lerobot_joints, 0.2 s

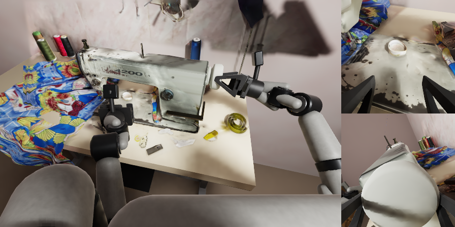R joints 3 33 9 -121 56 40 -57, 526 -98 180, 31 94 13, 86 -21 -46, 81. L joints 31 2 5 -150 -8 49 -11, 517 238 62, 94 5 -35, 6 -100 0, 58. Torso joints 526. Base. Camera 62 57 494, 70 0 -72, 0 -100 0
{"right_j1.pos": 2.8, "right_j2.pos": 32.6, "right_j3.pos": 9.0, "right_j4.pos": -120.5, "right_j5.pos": 56.4, "right_j6.pos": 39.5, "right_j7.pos": -56.7, "right_grip.pos": 90, "left_j1.pos": 30.7, "left_j2.pos": 1.9, "left_j3.pos": 5.1, "left_j4.pos": -149.7, "left_j5.pos": -8.2, "left_j6.pos": 49.3, "left_j7.pos": -11.4, "left_grip.pos": 65, "t1.pos": 526.4, "forward.pos": 0.0, "left.pos": 0.0, "turn_left.pos": 0.0}

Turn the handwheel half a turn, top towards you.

{"right_j1.pos": 1.7, "right_j2.pos": 34.5, "right_j3.pos": 7.7, "right_j4.pos": -120.5, "right_j5.pos": 49.5, "right_j6.pos": 31.7, "right_j7.pos": -61.8, "right_grip.pos": 77, "left_j1.pos": 30.7, "left_j2.pos": 1.9, "left_j3.pos": 5.1, "left_j4.pos": -149.7, "left_j5.pos": -8.2, "left_j6.pos": 49.3, "left_j7.pos": -11.4, "left_grip.pos": 66, "t1.pos": 526.4, "forward.pos": 0.0, "left.pos": 0.0, "turn_left.pos": 0.0}
